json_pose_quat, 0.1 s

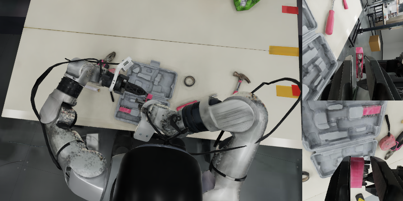R 207 47 140, 28 29 -92, 12 94 33, 23. L 250 59 151, -12 -93 -35, -34 -30 89, 12. Camera 96 16 755, 21 2 -98, 14 -99 1
{"right": {"position": [0.207, 0.047, 0.140], "rotation": [0.129, 0.083, 0.975, 0.159], "gripper": 0.023}, "left": {"position": [0.250, 0.059, 0.151], "rotation": [0.566, 0.804, -0.176, 0.047], "gripper": 0.012}}

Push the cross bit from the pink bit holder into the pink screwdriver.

{"right": {"rotation": [0.130, 0.083, 0.975, 0.159], "gripper": 0.000}, "left": {"position": [0.247, 0.057, 0.150], "rotation": [0.569, 0.802, -0.176, 0.047]}}
